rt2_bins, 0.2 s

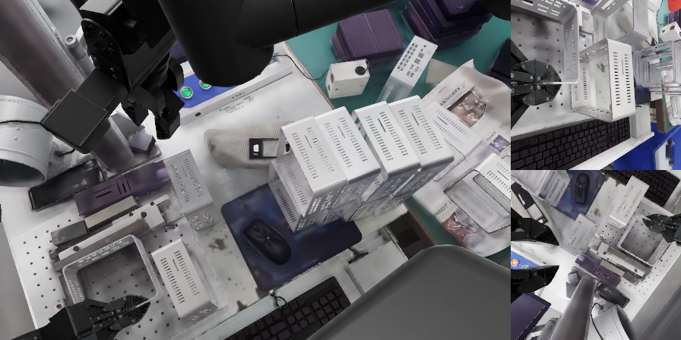R 480 51 315, 14 13 -98, 85 50 18, 34. L 289 217 70, 3 -69 -72, -100 2 -6, 3. Camera 157 50 811, 33 -19 -93, -49 -87 0

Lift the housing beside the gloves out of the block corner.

0 128 128 128 128 128 128 174 125 135 141 139 103 116 255
